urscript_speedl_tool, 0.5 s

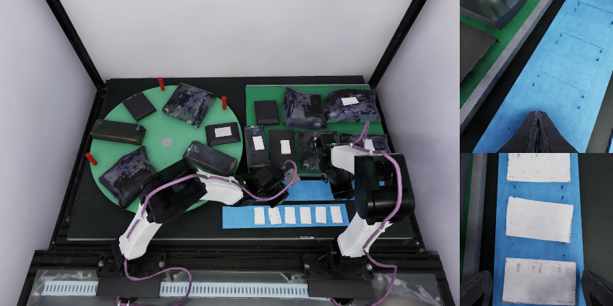R 377 943 417, 55 84 -1, 2 -2 -100, 67. L 168 949 414, 64 69 33, 46 0 -89, 0. Camera 965, -2 86 51, 100 2 0

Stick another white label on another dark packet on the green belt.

speedl(in_tool([-0.001, -0.002, 0.002, 0.01, 0.00, 0.01]), a=5) # right
rq_move(64) # right
speedl(in_tool([-0.001, 0.000, 0.001, 0.01, 0.00, -0.01]), a=5) # left
rq_move(255) # left
